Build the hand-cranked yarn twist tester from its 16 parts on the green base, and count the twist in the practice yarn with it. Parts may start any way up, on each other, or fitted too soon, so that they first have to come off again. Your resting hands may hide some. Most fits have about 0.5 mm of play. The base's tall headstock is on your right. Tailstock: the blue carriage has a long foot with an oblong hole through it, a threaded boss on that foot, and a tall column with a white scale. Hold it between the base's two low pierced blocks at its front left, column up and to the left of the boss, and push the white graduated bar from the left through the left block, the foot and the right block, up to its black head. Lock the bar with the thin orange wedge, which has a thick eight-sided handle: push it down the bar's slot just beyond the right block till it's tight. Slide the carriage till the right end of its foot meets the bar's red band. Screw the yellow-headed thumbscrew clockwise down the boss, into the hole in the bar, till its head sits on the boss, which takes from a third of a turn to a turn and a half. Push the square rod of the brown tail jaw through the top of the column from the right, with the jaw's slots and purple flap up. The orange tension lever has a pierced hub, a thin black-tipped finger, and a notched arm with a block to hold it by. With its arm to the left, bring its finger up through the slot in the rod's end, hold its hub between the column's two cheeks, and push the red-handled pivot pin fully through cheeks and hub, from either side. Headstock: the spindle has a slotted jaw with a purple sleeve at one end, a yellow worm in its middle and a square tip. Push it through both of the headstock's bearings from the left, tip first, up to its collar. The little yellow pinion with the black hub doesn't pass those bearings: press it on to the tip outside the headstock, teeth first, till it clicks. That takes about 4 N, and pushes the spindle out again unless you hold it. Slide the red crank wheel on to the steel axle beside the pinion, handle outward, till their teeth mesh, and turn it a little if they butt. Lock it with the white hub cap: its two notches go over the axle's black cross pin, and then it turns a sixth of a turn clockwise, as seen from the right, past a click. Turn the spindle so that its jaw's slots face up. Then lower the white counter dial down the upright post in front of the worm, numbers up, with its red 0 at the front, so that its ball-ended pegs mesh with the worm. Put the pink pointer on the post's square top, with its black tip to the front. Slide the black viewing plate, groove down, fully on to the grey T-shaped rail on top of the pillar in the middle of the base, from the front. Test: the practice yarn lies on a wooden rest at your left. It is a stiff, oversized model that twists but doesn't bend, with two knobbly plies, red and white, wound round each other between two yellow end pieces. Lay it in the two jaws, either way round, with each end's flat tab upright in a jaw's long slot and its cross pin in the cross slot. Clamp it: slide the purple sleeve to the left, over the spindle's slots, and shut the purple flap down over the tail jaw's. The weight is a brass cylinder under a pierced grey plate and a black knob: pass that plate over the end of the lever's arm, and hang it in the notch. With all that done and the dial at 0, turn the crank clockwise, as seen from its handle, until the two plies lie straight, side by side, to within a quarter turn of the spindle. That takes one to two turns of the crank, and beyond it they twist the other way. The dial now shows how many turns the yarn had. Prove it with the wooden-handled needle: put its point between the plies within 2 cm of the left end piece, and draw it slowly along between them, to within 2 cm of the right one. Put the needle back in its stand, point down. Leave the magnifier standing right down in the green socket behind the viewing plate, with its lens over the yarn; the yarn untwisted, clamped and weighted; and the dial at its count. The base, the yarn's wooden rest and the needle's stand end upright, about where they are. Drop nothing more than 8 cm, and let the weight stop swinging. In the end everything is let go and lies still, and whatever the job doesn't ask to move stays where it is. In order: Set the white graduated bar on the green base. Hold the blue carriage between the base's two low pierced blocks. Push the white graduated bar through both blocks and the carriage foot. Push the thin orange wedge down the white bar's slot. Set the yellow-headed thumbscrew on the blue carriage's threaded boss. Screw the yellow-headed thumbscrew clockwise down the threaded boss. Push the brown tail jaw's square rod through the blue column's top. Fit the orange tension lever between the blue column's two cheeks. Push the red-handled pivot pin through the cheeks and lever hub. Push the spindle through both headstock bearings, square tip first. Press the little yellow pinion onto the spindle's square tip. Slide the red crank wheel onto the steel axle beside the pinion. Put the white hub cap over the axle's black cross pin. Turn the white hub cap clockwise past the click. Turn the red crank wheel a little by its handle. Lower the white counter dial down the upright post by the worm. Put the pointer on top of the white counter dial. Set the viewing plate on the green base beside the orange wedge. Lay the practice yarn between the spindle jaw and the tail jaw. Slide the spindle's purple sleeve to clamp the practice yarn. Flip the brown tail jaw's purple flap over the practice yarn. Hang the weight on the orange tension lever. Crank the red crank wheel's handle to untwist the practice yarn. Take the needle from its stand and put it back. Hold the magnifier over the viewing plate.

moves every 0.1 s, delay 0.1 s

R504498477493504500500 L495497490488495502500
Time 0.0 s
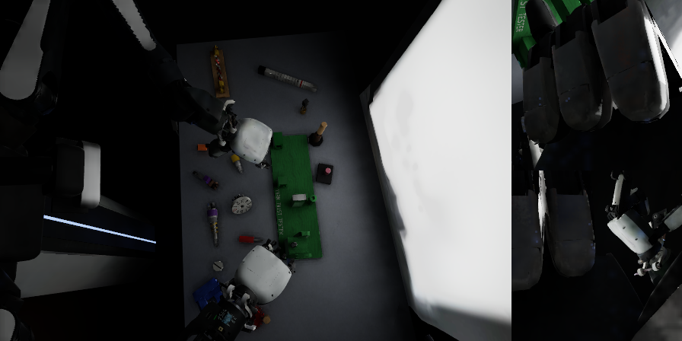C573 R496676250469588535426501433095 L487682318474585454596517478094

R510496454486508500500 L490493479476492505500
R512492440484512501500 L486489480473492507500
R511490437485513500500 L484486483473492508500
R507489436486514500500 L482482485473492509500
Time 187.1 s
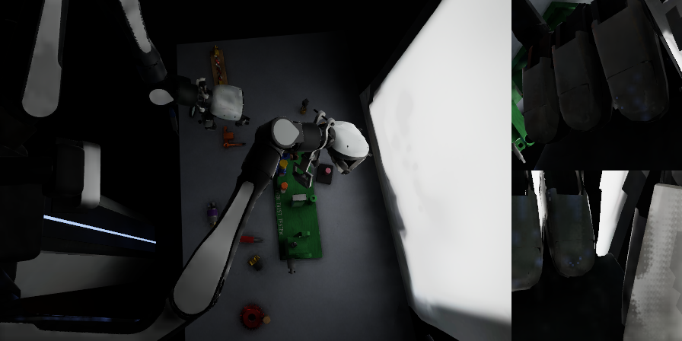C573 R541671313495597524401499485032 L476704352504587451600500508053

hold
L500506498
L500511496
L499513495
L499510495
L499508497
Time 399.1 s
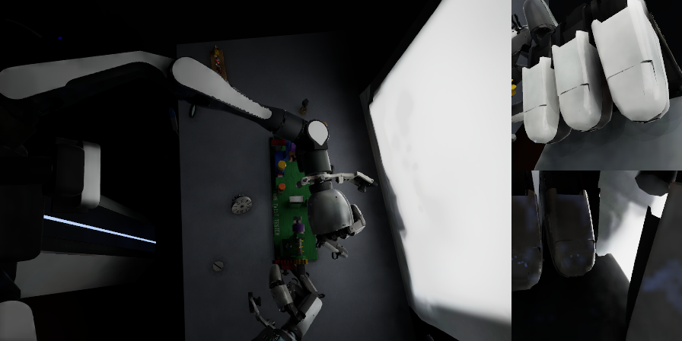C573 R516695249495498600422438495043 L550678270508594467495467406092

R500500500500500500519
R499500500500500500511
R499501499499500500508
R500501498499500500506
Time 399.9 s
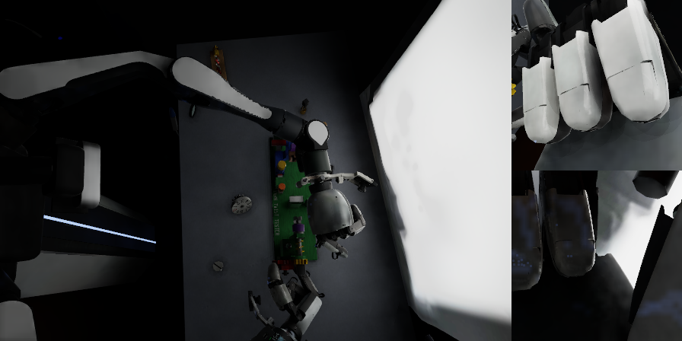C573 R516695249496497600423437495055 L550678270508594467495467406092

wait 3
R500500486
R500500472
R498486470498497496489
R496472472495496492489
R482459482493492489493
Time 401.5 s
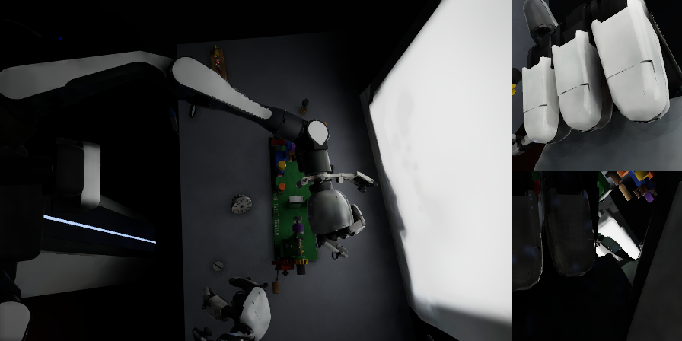C573 R475688238442546568421448468049 L550678270508594467495467406092

R464516488480477491500
R473513489481477489500
R479510490482477488500
R487505495484477485500
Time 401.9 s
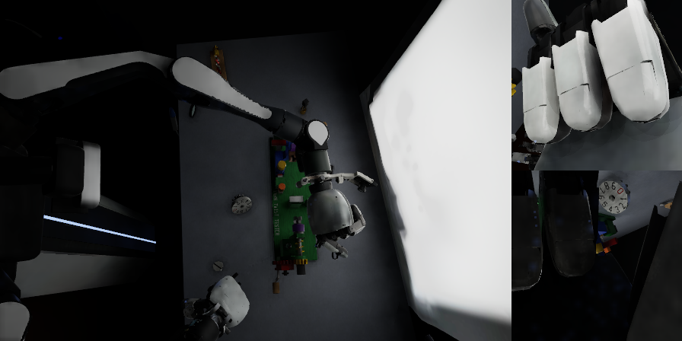C573 R464695232435570529426449456049 L550678270508594467495467406092

R492502499486477483500
R498497508490477481500
R502494512491478480500
R507490522495479478500
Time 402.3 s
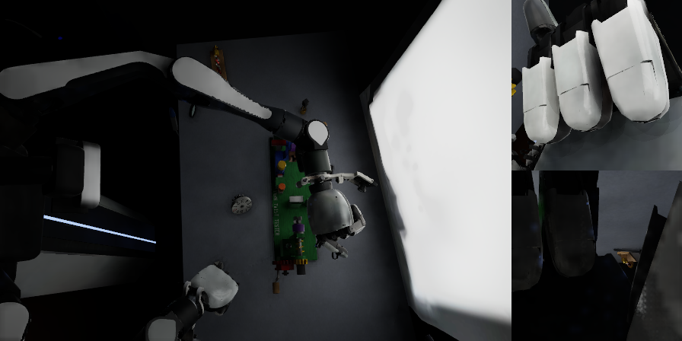C573 R464695231454588493431459440049 L550678270508594467495467406092

R510487530498480476500
R511490544504482476500
R510495555509484477500
R500520558513490488500
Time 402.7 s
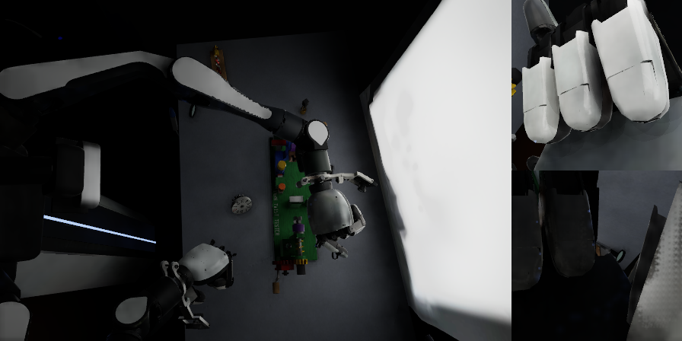C573 R472690243494598484440483422049 L550678270508594467495467406092

R490543556516496499500
R488537534510498503500
R489520515503499503500
R495506504
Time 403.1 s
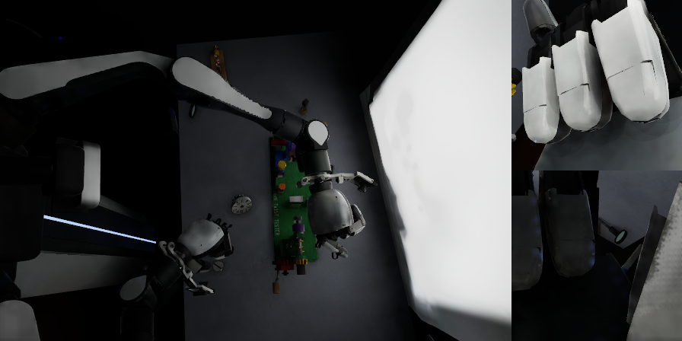C573 R471699260501600499445500417049 L550678270508594467495467406092

R500501502
hold
hold
hold
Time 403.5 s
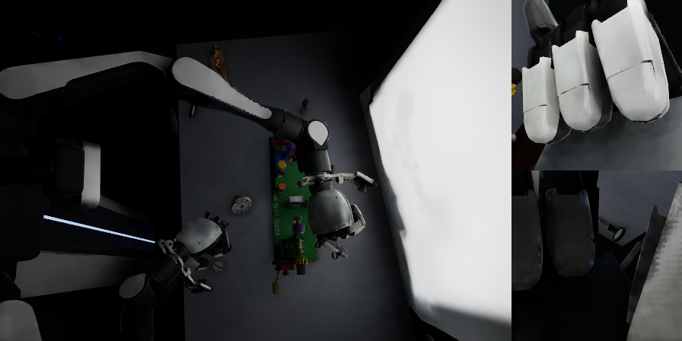C573 R470699261500600500445500417049 L550678270508594467495467406092

hold
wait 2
R502502485
R504504472
R506507462497501500500
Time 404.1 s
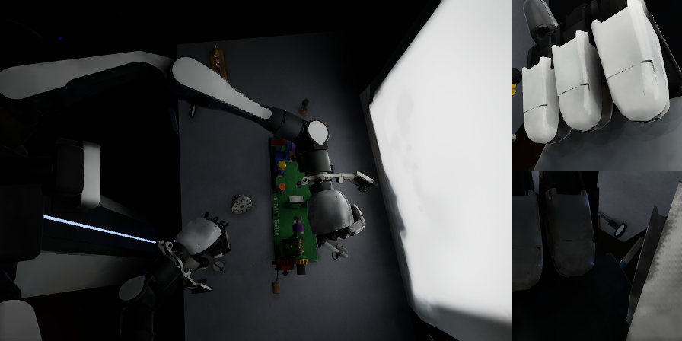C573 R470699260500600503446503416049 L550678270508594467495467406092

R506506468495502500500
R505511481496501499500
R502514492
R499517496
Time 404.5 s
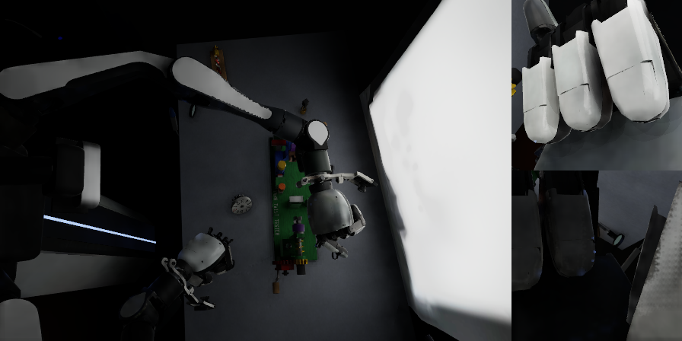C573 R473702251502600500444501417049 L550678270508594467495467406092

R498516499
R498512501
R498508501
R498507500
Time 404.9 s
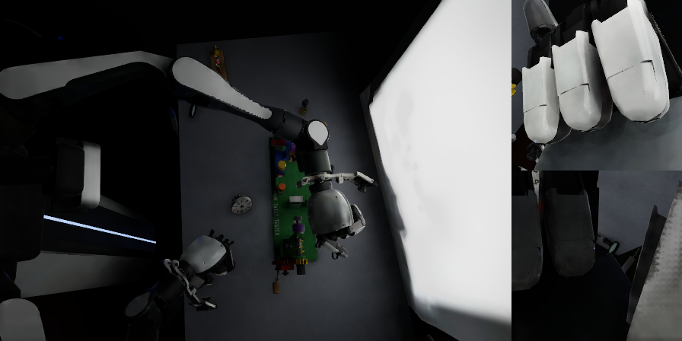C573 R472707250501600499445500417049 L550678270508594467495467406092

R498508500
R499509500
R499509500
R499506501
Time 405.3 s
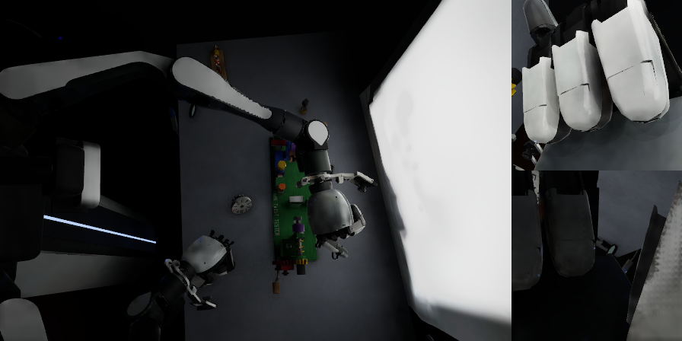C573 R472710250501600499445500417049 L550678270508594467495467406092

R498503500
hold
hold
hold
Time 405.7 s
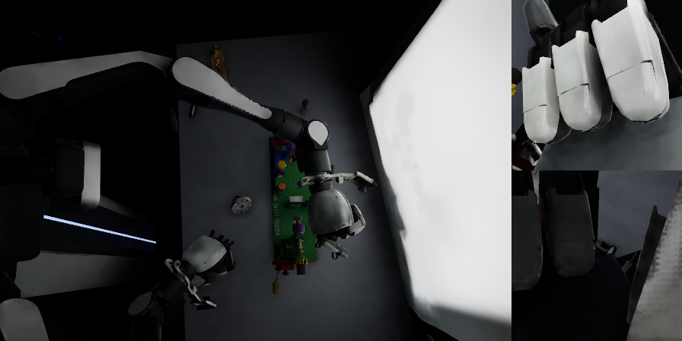C573 R472711250501600499445500417049 L550678270508594467495467406092

R500500500500500500460
R500500500500500500460
R500500500500500500467
R500500500500500500481
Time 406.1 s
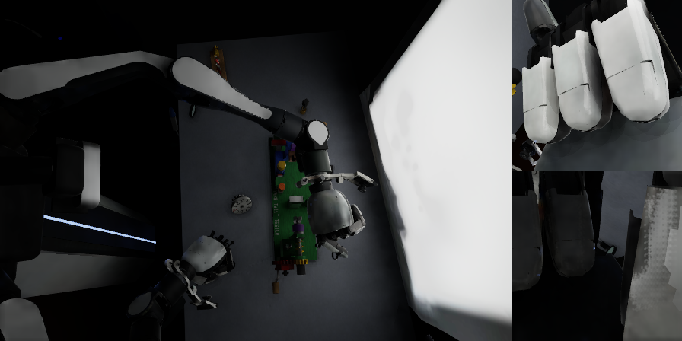C573 R472711250501600499445500417023 L550678270508594467495467406092

R500500500500500500481
R500500500500500500481
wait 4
R500486500 L487496505497498490500
R500486500 L483494507496497488500
R501476501 L465495514494497485500
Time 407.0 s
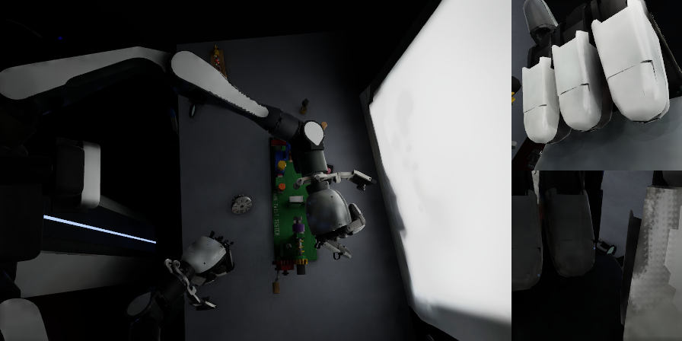C573 R471710250500600499444499417023 L549675270519592465493465406092

R505456501502501496490 L464493517493494476500
R509437503504501493490 L459495518492493476500
R508458478497509501490 L460497515491494476500
R505486451488517512490 L461497512490495476500
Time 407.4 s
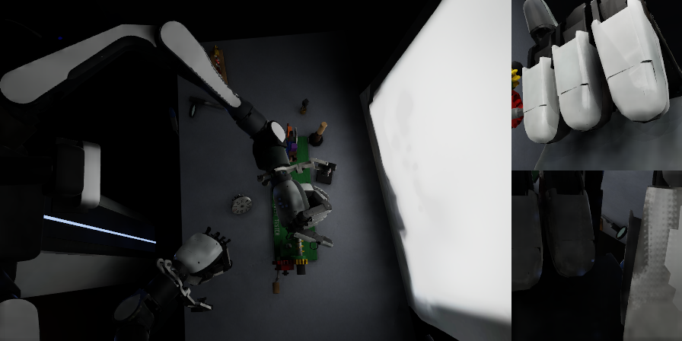C573 R472695251501600502443502418023 L538671276555574461487461409092

R497507441486520520490 L458495513490495475500
R493512448489519521490 L455493514490494475500
R490513457493519522490 L470497508494498487500
R487514465497520522490 L488502501497501499500
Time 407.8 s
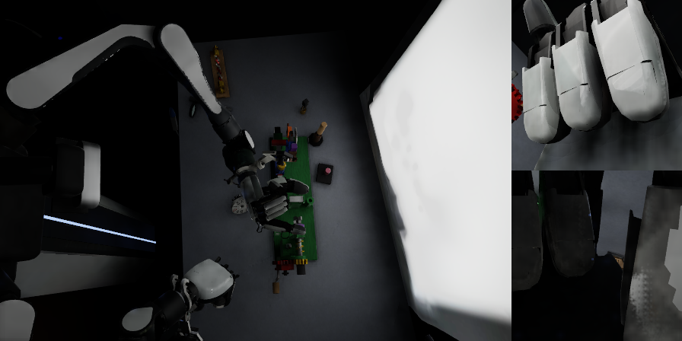C573 R466699231468594490427469439023 L523668282581543460479458412092

R487510475501520521490
R486507482503521522490
R491503494507522521490
R497499503511522518490
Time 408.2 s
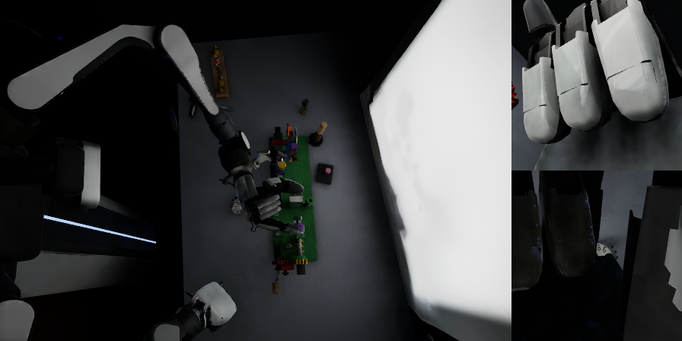C573 R458703222437578507427444462023 L521668282581542459478457412092

R506494512515522514490
R512491515516523513490
R522486519518524510490
R530483521520523508490
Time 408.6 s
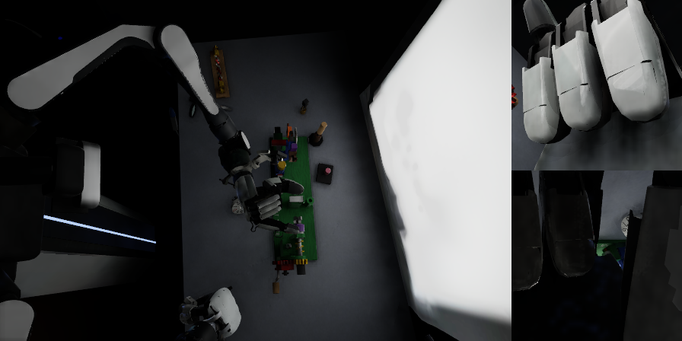C573 R460700230431554549430434474023 L521668282581542459478457413092

R541479520521523504490
R548476519522523501490
R556474514522523497490
R561474511522522496490
